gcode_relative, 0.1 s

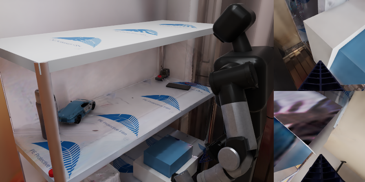R 152 -53 108, 51 69 -52, -75 6 -66, 0. L 180 187 108, 46 -58 -68, 79 -9 61, 0. Camera -204 1081 1027, 55 -75 -38, -81 -59 0

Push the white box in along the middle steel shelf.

T1 G91 G1 X2.5 Y9.1 Z-12.0 A-1.0 B2.6 C-1.3 S0.0
T2 G91 G1 X0.9 Y-7.9 Z-13.1 A2.3 B1.1 C1.6 S0.0
